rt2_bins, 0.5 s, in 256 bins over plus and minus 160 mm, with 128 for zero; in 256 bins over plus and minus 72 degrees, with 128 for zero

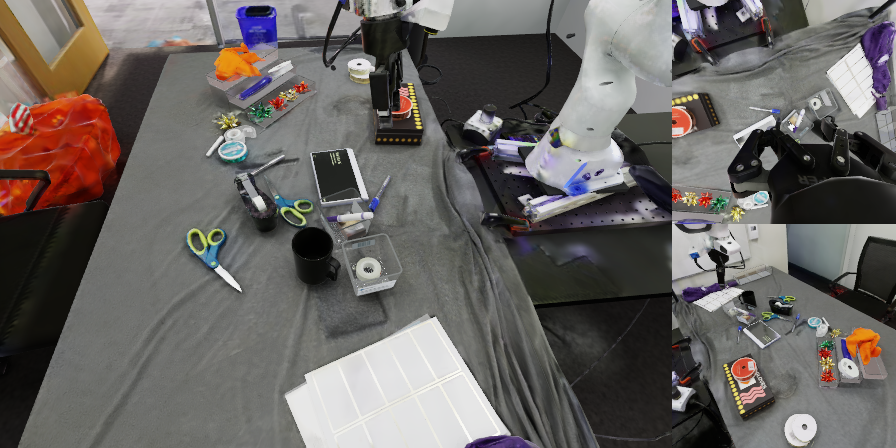R 453 56 285, -14 24 -96, 40 90 17, 74. Camera 607 599 679, -6 -61 -79, -100 10 0

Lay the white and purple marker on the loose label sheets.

0 179 142 45 121 139 121 163
